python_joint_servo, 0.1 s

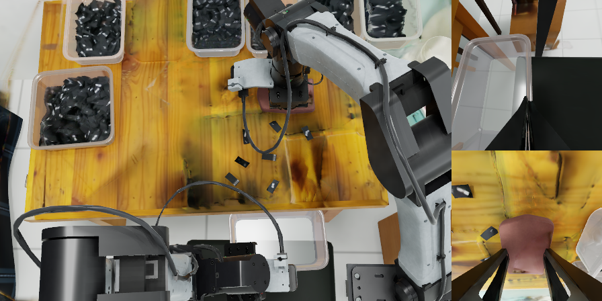R joints 31 123 92 -58 1 -62, 351 -58 27, 1 -1 -100, 100 4 1, 54. L joints -86 104 15 35 -4 3, 32 -25 -58, 11 -58 -81, -99 -7 -9, 2. Camera -1 2 849, 28 6 -96, 2 -100 -6
right.servo_j([0.539, 2.151, 1.603, -1.013, 0.016, -1.074])
right.gripper.move(0.054)
left.servo_j([-1.503, 1.821, 0.266, 0.609, -0.078, 0.057])
left.gripper.move(0.002)

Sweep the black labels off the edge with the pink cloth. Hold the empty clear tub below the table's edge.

right.servo_j([0.537, 2.152, 1.602, -1.016, 0.018, -1.075])
right.gripper.move(0.030)
left.servo_j([-1.475, 1.828, 0.296, 0.650, -0.050, 0.104])
left.gripper.move(0.000)
